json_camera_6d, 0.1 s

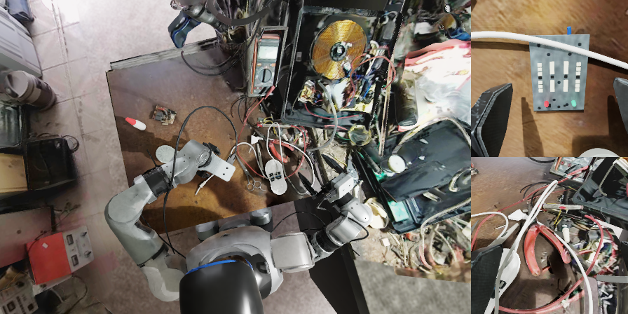R 225 26 601, -57 -75 33, 81 -58 9, 82. L -76 23 674, 14 18 97, -49 87 -9, 67. Camera 705, 1 -8 -100
{"right": {"position": [0.225, 0.026, 0.601], "rotation": [-0.124, -0.316, -0.941, 0.809, -0.581, 0.088], "gripper": 0.082}, "left": {"position": [-0.076, 0.023, 0.674], "rotation": [0.862, 0.463, -0.207, -0.489, 0.867, -0.095], "gripper": 0.067}}

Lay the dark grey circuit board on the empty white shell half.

{"right": {"position": [0.225, 0.026, 0.600], "rotation": [-0.125, -0.315, -0.941, 0.809, -0.582, 0.088], "gripper": 0.082}, "left": {"position": [-0.075, 0.021, 0.678], "rotation": [0.863, 0.460, -0.207, -0.486, 0.869, -0.094], "gripper": 0.068}}
